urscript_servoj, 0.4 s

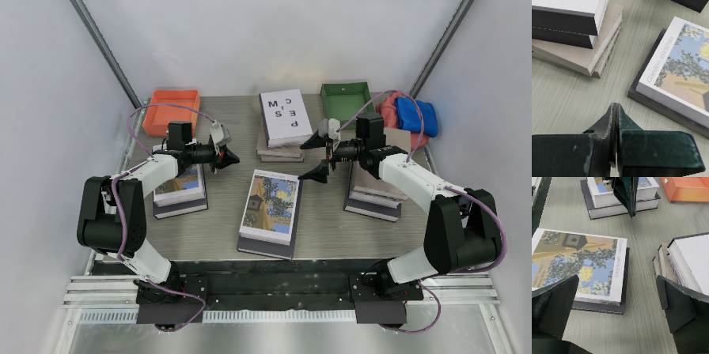R joints 12 88 56 -3 -68 -36, 323 -80 194, 11 97 -22, 99 -10 6, 93. L joints -8 96 56 -3 57 39, 376 126 128, 29 -89 -36, -95 -31 0, 0. Camera -112 24 853, 50 1 -87, -1 -100 -2
servoj([0.2111, 1.5300, 0.9709, -0.0439, -1.1829, -0.6309]) # right
rq_move(1) # right
servoj([-0.1397, 1.6772, 0.9797, -0.0466, 1.0018, 0.6755]) # left
rq_move(255) # left

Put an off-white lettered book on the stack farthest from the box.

servoj([0.0496, 1.9902, 1.6091, -0.4545, -1.3494, -0.8607]) # right
rq_move(0) # right
servoj([-0.1703, 1.9159, 1.3087, 0.0314, 1.0294, 0.5425]) # left
